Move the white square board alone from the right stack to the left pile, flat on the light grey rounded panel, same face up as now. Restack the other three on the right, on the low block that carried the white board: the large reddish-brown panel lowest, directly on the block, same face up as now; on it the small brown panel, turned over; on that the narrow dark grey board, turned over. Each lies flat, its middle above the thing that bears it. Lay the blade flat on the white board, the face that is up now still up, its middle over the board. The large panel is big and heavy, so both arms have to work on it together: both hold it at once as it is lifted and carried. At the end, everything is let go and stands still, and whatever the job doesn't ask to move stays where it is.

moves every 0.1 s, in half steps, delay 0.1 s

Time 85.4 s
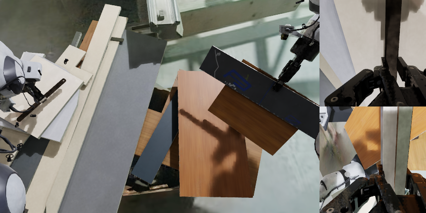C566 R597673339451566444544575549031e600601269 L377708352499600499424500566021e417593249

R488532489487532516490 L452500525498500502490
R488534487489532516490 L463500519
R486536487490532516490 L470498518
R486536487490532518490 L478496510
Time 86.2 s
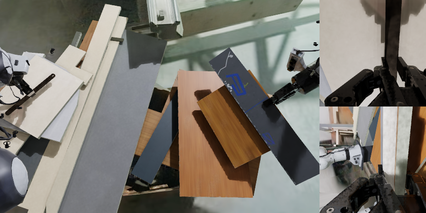C566 R592687330414538465535593513031e609600264 L367709357499600499425500566021e413600255

R488538481496532522490 L498496500
R489534485496530520490
R490528488499526516490
R493524493500520512490
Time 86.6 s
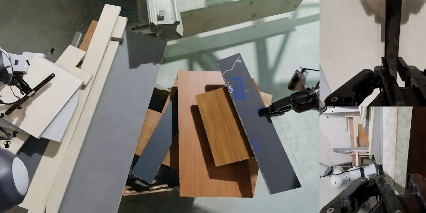C566 R590694325404523484523597503031e612600261 L367708357498600499425499566021e413600255

R496512497501510506490
R496508499501508506490
R498510502501510506490
R497516495500512508490
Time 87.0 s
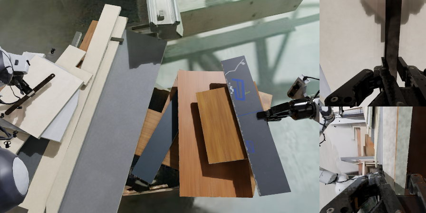C566 R589696324402518490518598502031e613600260 L367708357498600499424499566021e413600255

R499518494501510506490
R498510500501508504490
R498508500501508504490
R498510498499510506490
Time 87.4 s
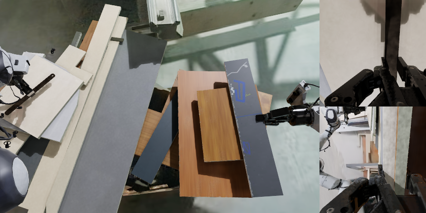C566 R588699323401514497514599500031e615600259 L367708357498600499424499566021e413600255

R500510498499506504490
R502506502
R501502506
hold
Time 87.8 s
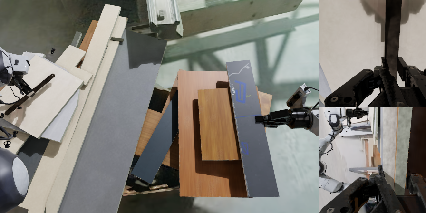C566 R588700322401512499512599500031e616601259 L367708357498600499424499566021e413600255

hold
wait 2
R502508500 L500504500
R500512500 L500506500
R496526499502500502490 L500514500
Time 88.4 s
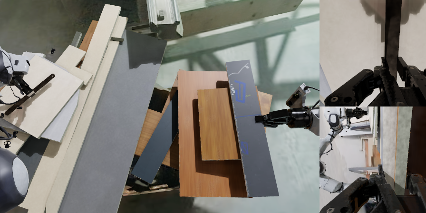C566 R588701322401512500512599499031e616602260 L367709356498600498424500566021e413600255

R494536499501500504490 L498520502
R494546501501500506490 L499526504
R495548503 L499528504
R495540503499500504490 L501522504
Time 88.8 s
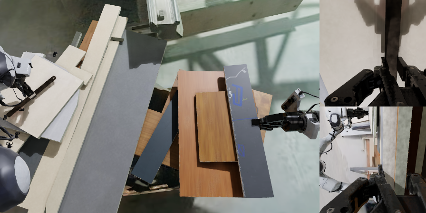C566 R587709322400508500508600500031e619607263 L367713356498600498424499565021e413601256

R495538503 L499518504
R496536501500500498520 L501510504502500498514
R496532501501500496520 L499508504
R498524502501500496531 L499506504500500500519
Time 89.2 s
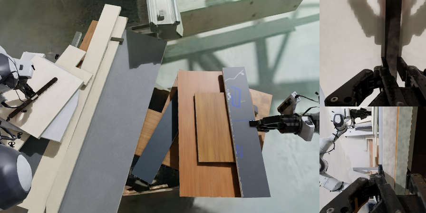C566 R587714322400505500505600500038e620612265 L367715356498600498424499565027e413602257

R500516502501500496524 L499504504500500500513
R512516500499500496516 L501502504
R519522498499500494507
R533522497 L500492502
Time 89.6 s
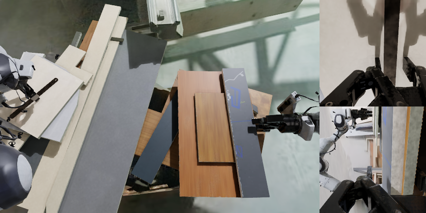C566 R588713323400504500504600500062e621613265 L367715357498600498424499565040e413602257

R544524497499498494500 L500482502
R554514497499498496514 L500462500
R556508497499500496514 L500450500
R551492498499500494523 L501444494500500500512
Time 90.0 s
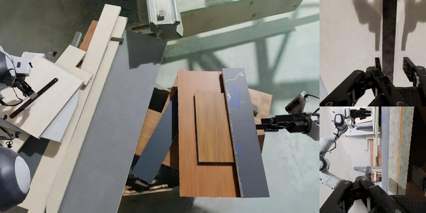C566 R598711323400504500504600500074e624614264 L367708357498600499424499565040e413599255

R543484499499498494514 L500442488500500500512
R533480499499498494512 L503446476500500500521
R529484500499500494500 L504448468500500500512
R519496498499500494500 L507454458500500500523
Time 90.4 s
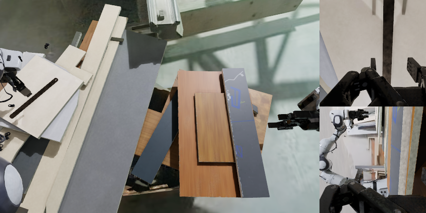C566 R606703323400504500504600500088e625613262 L367696353498600499424499565061e414593248

R513504499499500494500 L505456454500500500514
R504516501497500493500 L502476470500500500512
R502522500497500493500 L503480476500500500517
R500522500 L503482476500500500512
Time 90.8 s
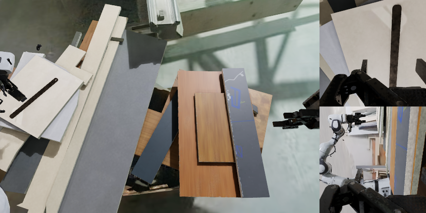C566 R608700322400504500504600500088e626612261 L368689346498600499424499565078e415586240

R500522500 L504470470500500500509
R500522500 L502480480
R500524500 L502490488
R500524500 L502494490
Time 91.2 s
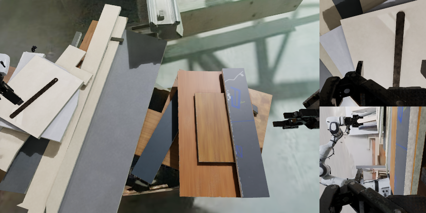C566 R608701322400505500505600500088e625612261 L369685341498600498424499565088e416583236

R498516500 L500486488
R500516500 L500486488
R500516500 L502492490
R500516500 L501496494
